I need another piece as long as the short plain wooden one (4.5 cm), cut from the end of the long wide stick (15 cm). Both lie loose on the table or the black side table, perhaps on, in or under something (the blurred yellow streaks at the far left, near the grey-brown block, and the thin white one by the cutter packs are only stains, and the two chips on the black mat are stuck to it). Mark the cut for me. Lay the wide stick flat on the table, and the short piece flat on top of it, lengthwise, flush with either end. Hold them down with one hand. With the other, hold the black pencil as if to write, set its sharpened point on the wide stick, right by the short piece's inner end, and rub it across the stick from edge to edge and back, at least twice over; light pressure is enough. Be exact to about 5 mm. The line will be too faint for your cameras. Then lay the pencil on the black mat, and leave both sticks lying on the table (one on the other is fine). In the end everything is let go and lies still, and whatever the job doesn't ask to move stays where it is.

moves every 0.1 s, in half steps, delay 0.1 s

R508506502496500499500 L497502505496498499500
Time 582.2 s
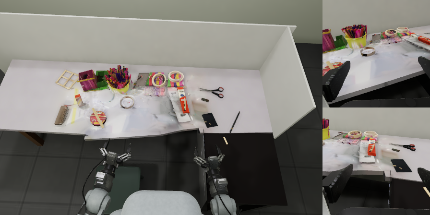C561 R560766347493526596600496508101e571743184 L454762353521523595598501478100e407739196

R517510504492498498500 L492504508494496499500
R538520512484496498500e560500525 L480504522488490497500
R555530518476494496500e575502538 L474510530482486498500
R542516515487496495500 L484496523492492498500
R542516515486498497478 L483496525490492498490
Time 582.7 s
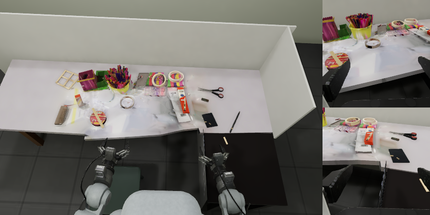C561 R567771349490538592599496512101e581743189 L450765357515533593599497485100e410743200

R550534515476494498478 L474512529481486495490
R561526520479494495485 L475498535484486496493
R561528520479496495474 L475500535484486496489
R561534520474496496477e585478557 L470504538483484496490e503532569
R559528521479496495485e591468556 L472504536484486496493e479520575
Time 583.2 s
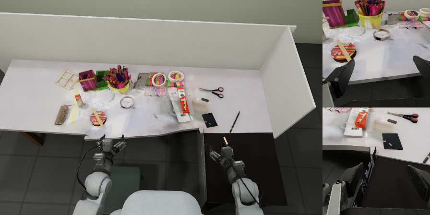C561 R579779352487556582598498518067e594742200 L444769363505548588600492498087e414751211

R559532519477494492475 L475506535484488500489
R558542515472494495478 L475510535480486497490
R559532519476494496486e605420566 L477508535484488500493e421478600
R562538516477494494500 L469510542480486499488e435474609
R564544514474494496500 L463516546474482498490
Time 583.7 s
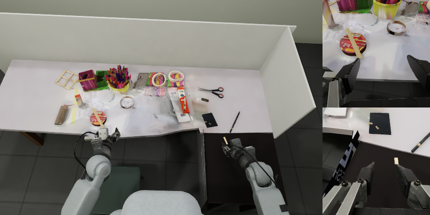C561 R593787357484573567597499524037e618729215 L437772371496563577598489514072e401750234

R543528509483498496500e562422557 L472500538487490501493
R530514505491500496500e538442536 L477504535486490499489e479480575
R514516501490496498500 L466522537472482495490e479472600
R514510503494498499500 L451512556471478499484
R508502502e517466515 L453512554474480498488
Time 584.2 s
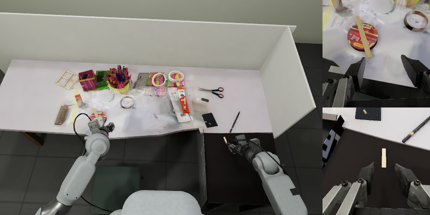C561 R601793359485581557596500527037e630714227 L428777379488579560595491530055e395746258

Re521456514 L475508535486488499493e490470565
R504502499 L476508529486488499488e487466559
L475514527482488498490
Re514468512 L469508533484486498493
Re518454517 L485508519490492499500e487466542
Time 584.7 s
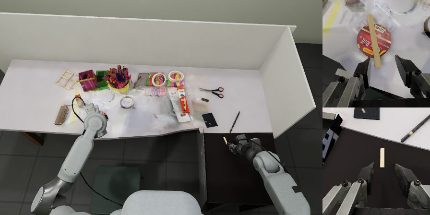C561 R601793359484581557596500527037e632709230 L421780387484588544590495543037e395740276

R505502497 L490506516492494500500e477458535
L482506514489494501500
Re513464516 L484504515492494500500
Re514458518 L488504514492494498500e487468526
R506500500 L491506512492496498500e483464527
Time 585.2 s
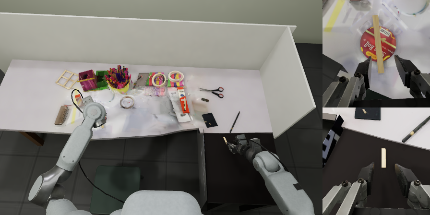C561 R601793359484581556596500527037e635703232 L418781391483592535587497549037e394733284

L485500511
L490504508496496501500
Re509470513 L492506508494494500500e490468522
Re509468515 L496502507e481460520
L489498503
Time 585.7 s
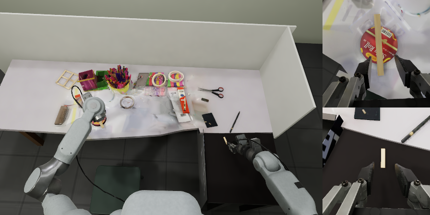C561 R601793359484581557596500527037e636699234 L417783393483594530585499552037e391727289

hold
hold
hold
hold
hold
